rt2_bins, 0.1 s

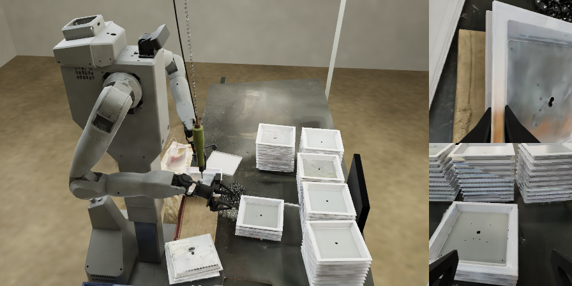R 451 -240 209, 94 1 -34, 1 -100 -1, 89. L 290 162 58, 35 -43 -83, 4 -88 47, 12. Camera 506 -1479 1349, -8 82 -56, 100 10 0

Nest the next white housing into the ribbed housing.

0 128 128 128 128 128 128 3 128 128 128 128 128 129 182
